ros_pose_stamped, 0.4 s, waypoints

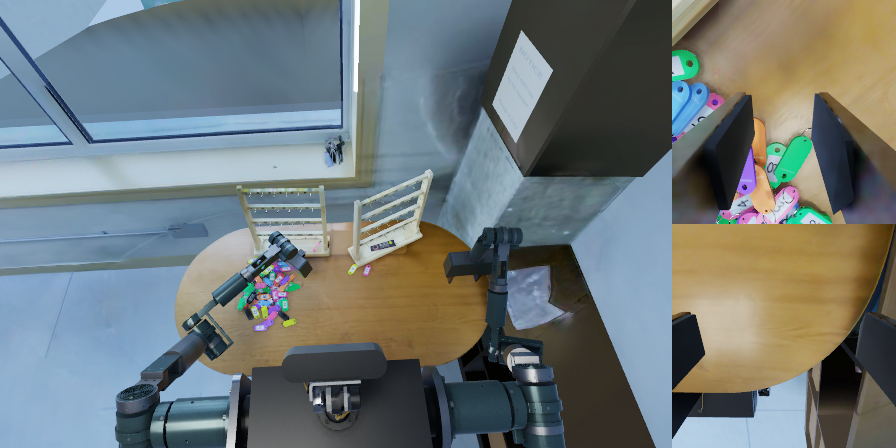R 426 -426 207, 2 -1 -100, 2 -100 1, 80. L 561 130 66, 9 -16 -98, -68 -73 6, 29. Camera -95 -11 1415, 53 -1 -85, -5 -100 -2
right_pose: {position: {x: 0.4264, y: -0.4257, z: 0.2068}, orientation: {x: 1.000, y: 0.009, z: 0.008, w: 0.005}}
right_gripper: {position: 0.0800}
left_pose: {position: {x: 0.5606, y: 0.1302, z: 0.0662}, orientation: {x: 0.929, y: -0.360, z: 0.069, w: 0.059}}
left_gripper: {position: 0.0291}

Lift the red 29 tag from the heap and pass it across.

right_pose: {position: {x: 0.4264, y: -0.4255, z: 0.2068}, orientation: {x: 1.000, y: 0.010, z: 0.008, w: 0.005}}
right_gripper: {position: 0.0791}
left_pose: {position: {x: 0.5548, y: 0.2124, z: 0.0313}, orientation: {x: 0.928, y: -0.368, z: 0.032, w: 0.050}}
left_gripper: {position: 0.0288}
